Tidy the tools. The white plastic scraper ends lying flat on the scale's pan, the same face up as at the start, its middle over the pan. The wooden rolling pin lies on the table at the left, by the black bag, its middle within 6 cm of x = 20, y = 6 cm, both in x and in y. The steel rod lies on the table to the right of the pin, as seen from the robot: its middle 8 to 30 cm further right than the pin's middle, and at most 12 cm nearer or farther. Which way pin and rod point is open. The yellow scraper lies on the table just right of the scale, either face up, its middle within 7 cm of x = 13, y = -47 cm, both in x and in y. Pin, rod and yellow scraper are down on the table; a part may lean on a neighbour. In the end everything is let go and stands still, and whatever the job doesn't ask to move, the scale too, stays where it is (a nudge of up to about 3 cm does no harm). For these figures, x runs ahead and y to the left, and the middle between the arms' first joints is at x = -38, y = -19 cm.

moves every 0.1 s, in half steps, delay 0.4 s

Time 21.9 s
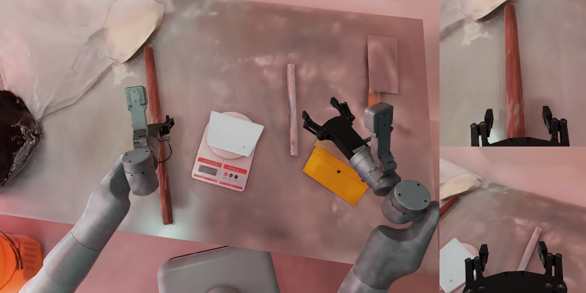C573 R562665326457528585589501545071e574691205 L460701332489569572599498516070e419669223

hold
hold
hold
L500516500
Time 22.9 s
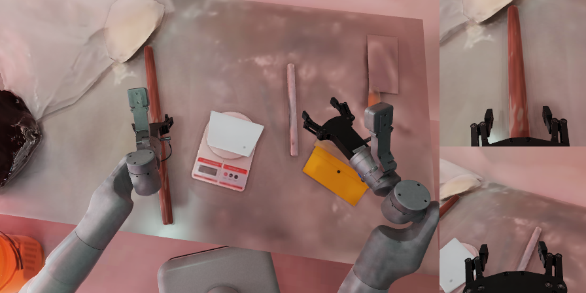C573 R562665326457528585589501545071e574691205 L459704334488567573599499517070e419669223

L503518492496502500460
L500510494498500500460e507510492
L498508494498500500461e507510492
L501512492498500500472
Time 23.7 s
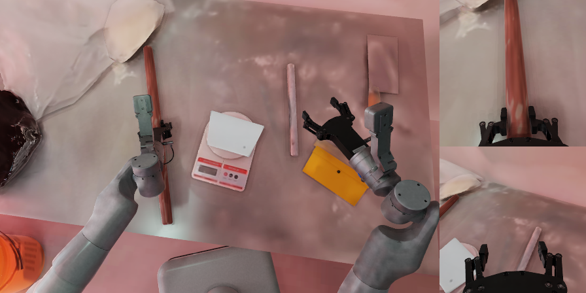C573 R562665326457528585589501545071e574691205 L459712334488567573599500516029e421672222

L500454496
L500436500
L500432506
L500442506
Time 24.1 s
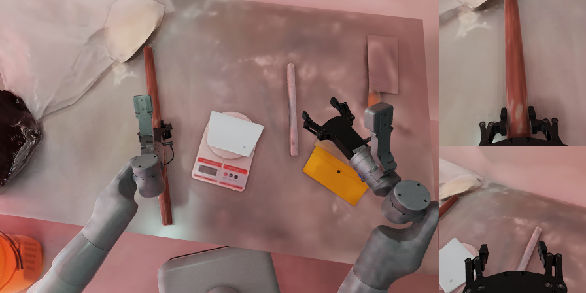C573 R562665326457528585589501545071e574691205 L459712333488568572599500516029e421671222

L500464504
L500480504e508506501
L500492502e508508499
hold
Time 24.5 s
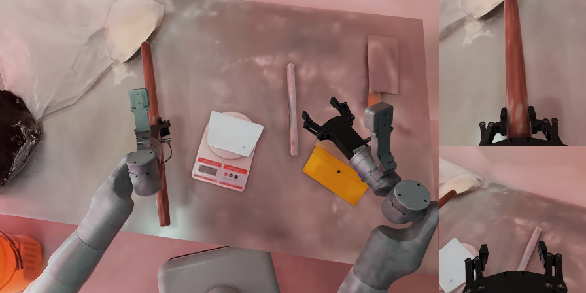C573 R562665326457528585589501545071e574691205 L459703332488569572599500516029e420670223

L504504496
L502504496
L502504496
L500504496
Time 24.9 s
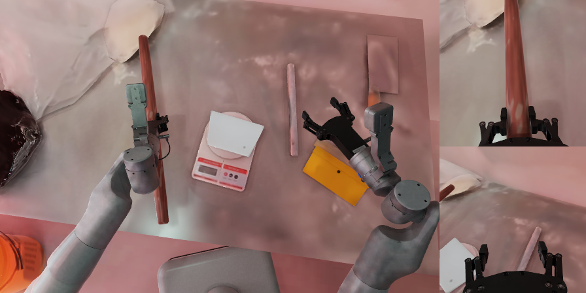C573 R562665326457528585589501545071e574691205 L459698333488568573599500516029e421670223

L500504496
L500504496
L500502496
L500502496
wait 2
L472502494500510500490
L445502488500520500490
L419502486500522502490
L421500486500522502490
L421496486500522502490
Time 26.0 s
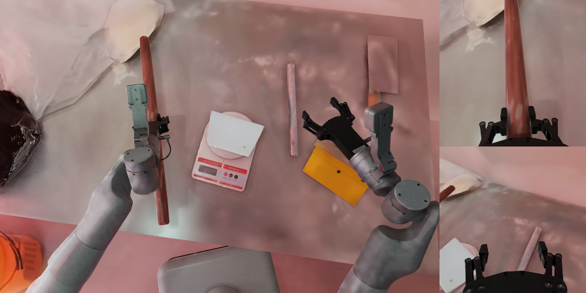C573 R562665326457528585589501545071e574691205 L459699333492568573599499512029e417669221

L423490490502522502490
L420490492502524502490
L420494492502524502490
L416502492502524502490e462458467
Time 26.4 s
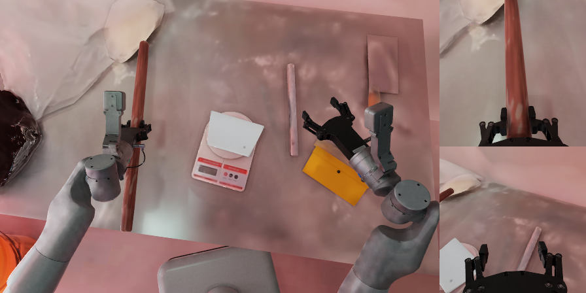C573 R562665326457528585589501545071e574691205 L445701329505569572600499495029e404663213

L424510492502526502490e472464474
L438510495502520500490
L454514500502516500490
L466520501502516500490
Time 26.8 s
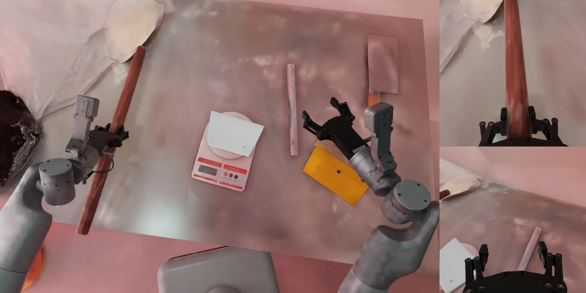C573 R562665326457528585589501545071e574691205 L431701326519569570597500475029e394654205

L470524500500512500490
L478512502502508500490
L488508505
L493508508
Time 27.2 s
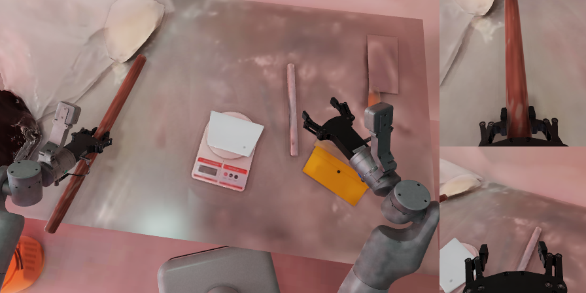C573 R562665326457528585589501545071e574691205 L423705324528568567592499462029e391650203

L496510506502502500490
L498510504
L496510502
L498510502
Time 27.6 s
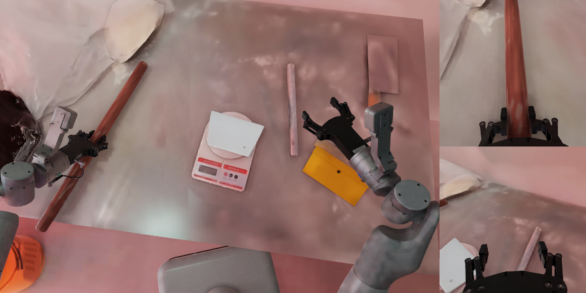C573 R562665326457528585589501545071e574691205 L419710324531568566590500457029e391649203

L502512502
L502514500
L500510498
L500508498
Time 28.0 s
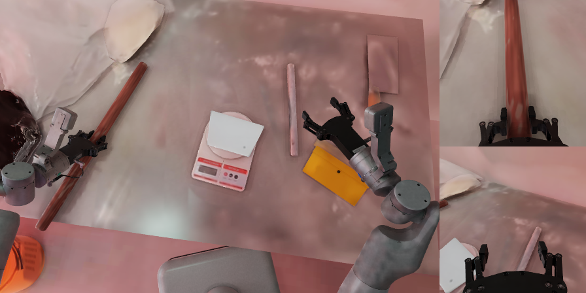C573 R562665326457528585589501545071e574691205 L418712324532568566590500456029e391650204

L500508496
L500508496
L500508496
L500508496
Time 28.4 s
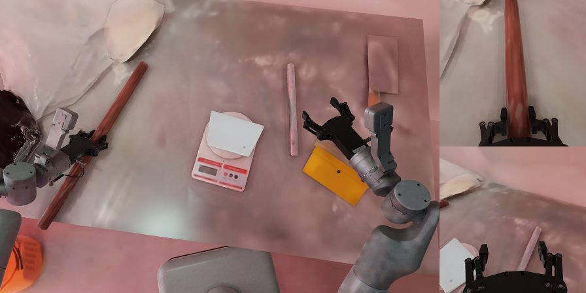C573 R562665326457528585589501545071e574691205 L419712325532567567590500456029e391650204

L500508496
L500508496
L500508496
L500508498
L500508498
L500508496
L498506496
L498506496498500502520
L500508496498500502520
L500506496498500500517
hold
L500496502
L498496502
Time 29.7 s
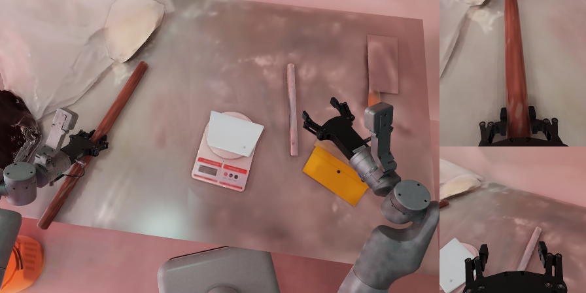C573 R562665326457528585589501545071e574691205 L419713325532568566590500456037e391650204

L498496502
L498476502
L498458502
L496428500506502498500
L492408497512502497500
L481400483518500495500
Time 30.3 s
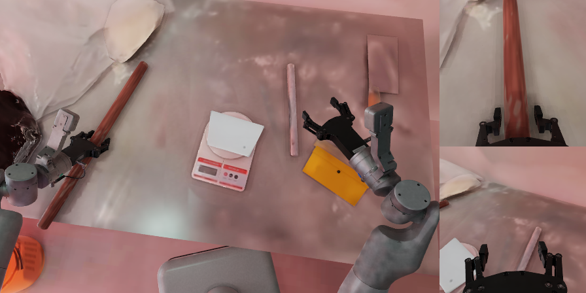C573 R562665326457528585589501545071e574691205 L419714324532569565590499456047e391650203

L478398470523498492500
L479420464519498491500
L482438469517500493500
L491466483510500497500
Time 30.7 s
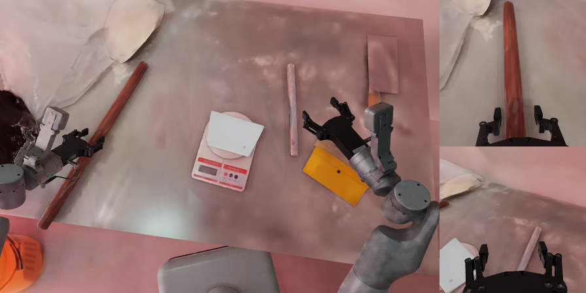C573 R562665326457528585589501545071e574691205 L418701322534565568590499456047e388646199

L496490494
hold
L500496500
L500494500
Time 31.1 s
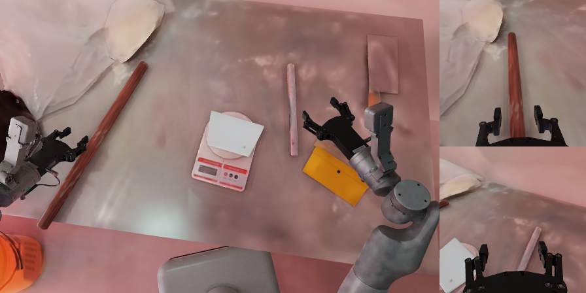C573 R562665326457528585589501545071e574691205 L414686316537553576590500456047e384641188

L500496500
Le502508500
hold
hold
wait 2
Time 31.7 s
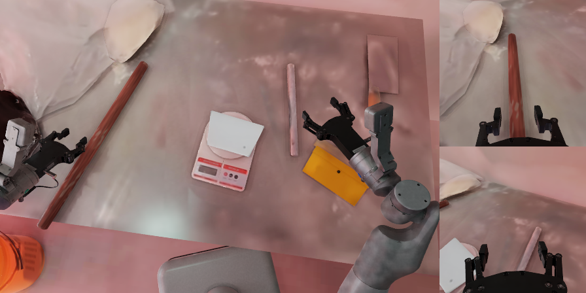C573 R562665326457528585589501545071e574691205 L414686316537553577590500457047e384640187

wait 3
R500500502e500500500
R495498508e504500504
R493496517502502502500e507498509
R488496527504504504500e509498511
R483498535502504504500e513498515
R479498538502504504500e516496521
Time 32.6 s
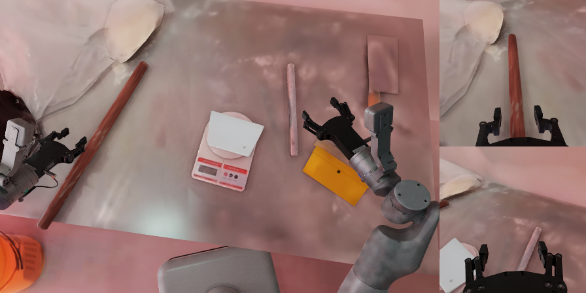C573 R562665327457528586589501545071e574691205 L414686316537553576590500456047e384641187

R479500542500506504500e518494523
R478508544498508504500e518494523
R476512546498510506500e520492526
R477520544496510506500e522492526
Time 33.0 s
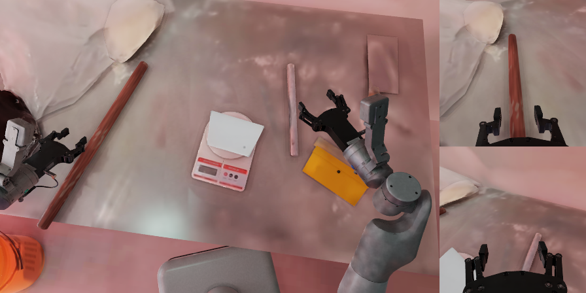C573 R559664333459525588591504541071e577690208 L414686316537553576590500456047e384641187

R479532542492510501500e524490528
R483540539488512501500e524488530
R487546535486514499500e524488530
R492554529484516497500e522486528
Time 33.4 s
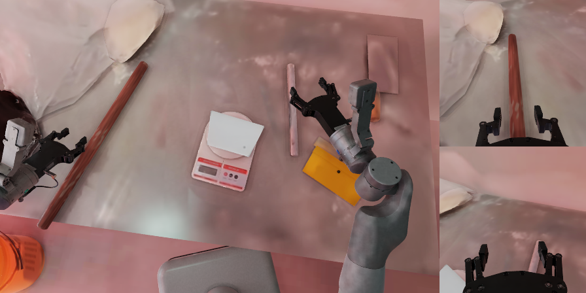C573 R556666341464525590593508535071e580689212 L414686316537553576590500456047e384641187

R496562524482516495500e522486528
R503566518481516492500e522486526
R509566511481516490500e520486524
R514564505483516491500e520486522
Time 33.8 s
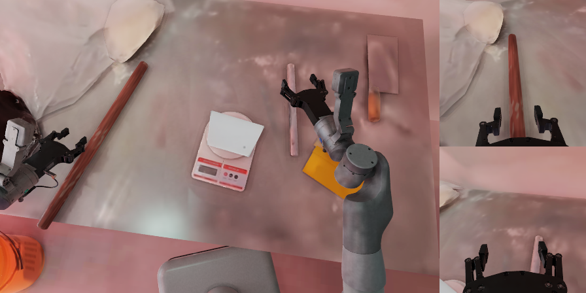C573 R553674349473533591596511524071e585687217 L414686316537553576590500456047e384641187

R516562499483514489500e519486517
R520558496483514489500e515488517
R521550494485512489500e513490515
R519540493489510491500e511490513
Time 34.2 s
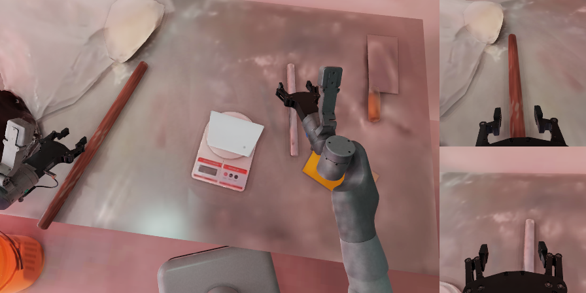C573 R555689352488547587599509509071e589684222 L414686316537553576590500456047e384641187

R514528495490506493500e509492509
R508516497494504496500e504496506
R504506500e502498502
hold
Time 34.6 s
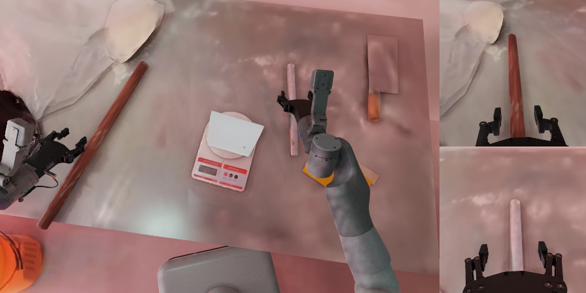C573 R559699351498556583600503500071e592682225 L414686316537553576590500456047e384641187

hold
hold
hold
R500516498500500500495
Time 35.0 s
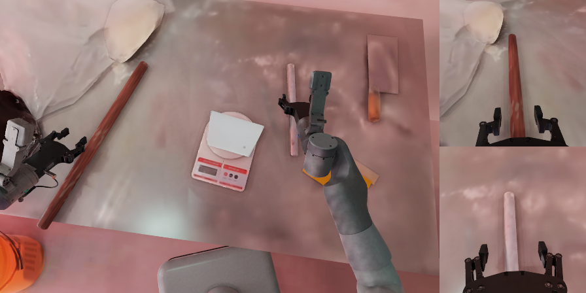C573 R560702350502559581600500498071e593681226 L414686316537553576590500456047e384641187

R500532498500498500495
R498552494498498498490
R498558494498500498493
R496550494498498500495
R496540496
R500520496500500500460
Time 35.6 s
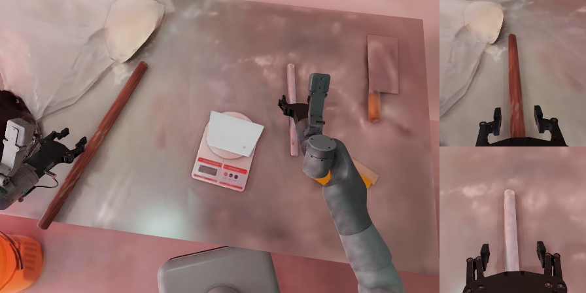C573 R560707350502558581600500498065e593681225 L414686316537553576590500456047e384641187

R500508496500500500460
R498502498500500500460
R498500500500500500470
R498500500500500500477
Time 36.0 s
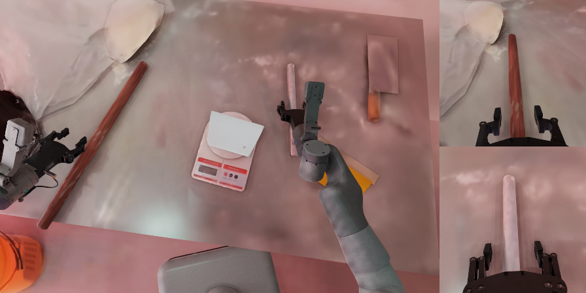C573 R560714350501559581600500498055e594681224 L414686316537553576590500456047e384641187

R498500500500500500477
R498500500500500500477
R498484500
R498466500
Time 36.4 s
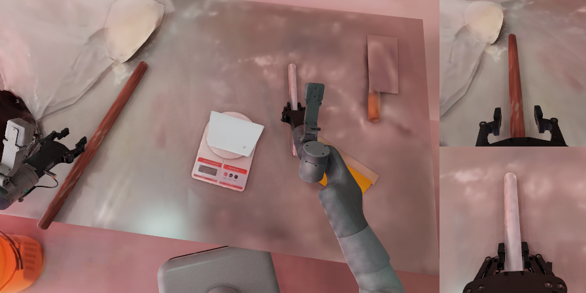C573 R560714350501559581600500498024e594681223 L414686316537553576590500456047e384641187

R498444502
R500428504
R500432506
R500442506
R500466504
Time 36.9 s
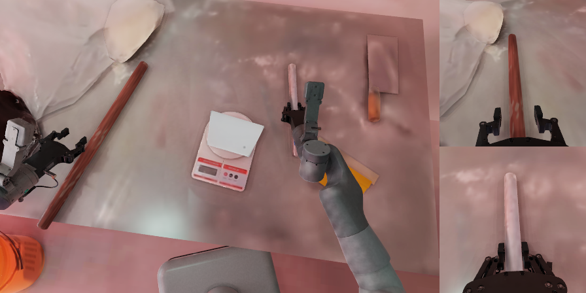C573 R560710349502560580600499498024e593681224 L414686316537553576590500456047e384641187

R500482504
R500494500
R500494500
R500494502
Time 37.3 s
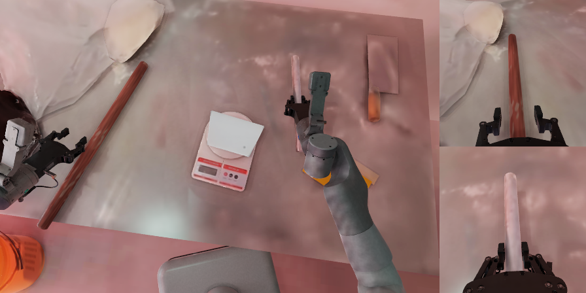C573 R560701349502559580600499498024e593681226 L414686316537553576590500456047e384641187

R500494502
R500494502
R500494502
R500494502
R502496500
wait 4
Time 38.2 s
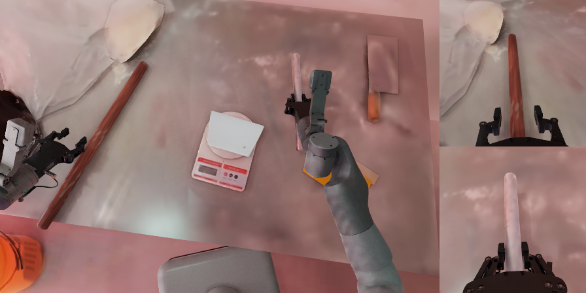C573 R560700350502559581600500498024e593681226 L414686316537553576590500456047e384641187

R470500496500498500490
R442498492500496500490
R421498488500492500490
R423498488500494500490
R423500488500494500490
R421498488500494500490
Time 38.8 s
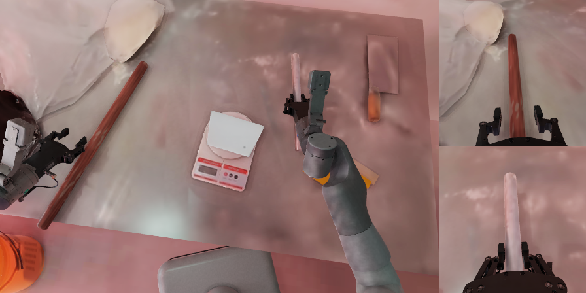C573 R555700349501559581600500499024e590682227 L414686316537553576590500456047e384641187

R423498488500494500490
R421498488500494502490e473504514
R423500486500494500490e473502514
R423500488500492500490
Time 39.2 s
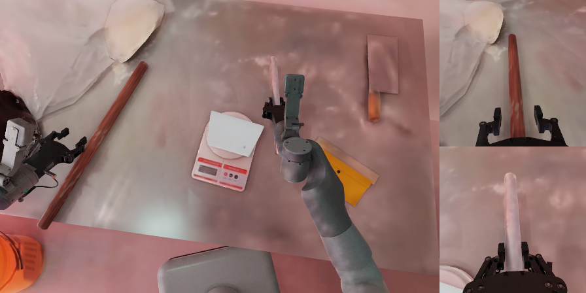C573 R542700346499559581600500502024e584684228 L414686316537553576590500456047e384641187

R421500488500492500490
R425500488
R423500488500494500490
R421502488500494500490
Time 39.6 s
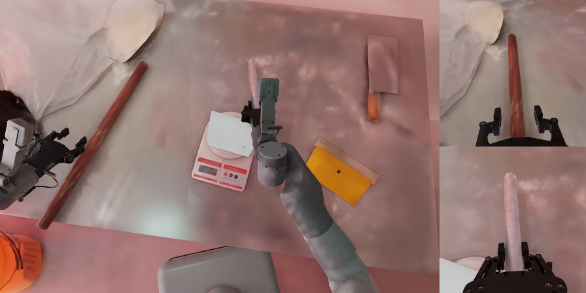C573 R527699344495559580600500506024e578685230 L414686316537553576590500456047e384641187

R425500488500494500490
R421500486500494500490
R425498488502494500490
R421500486500494500490
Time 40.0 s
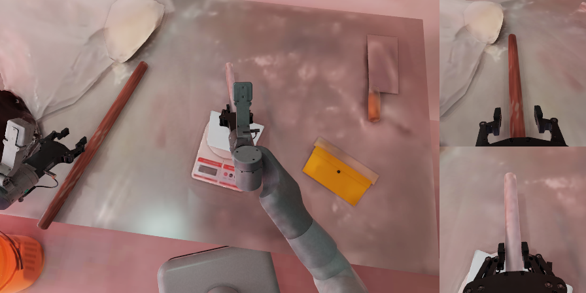C573 R513699341492559580600500510024e569686232 L414686316537553576590500456047e384641187

R423500486500494500490
R421498488500494500490e466488523
R425500488500494498490e470486526
R425500488502494498490
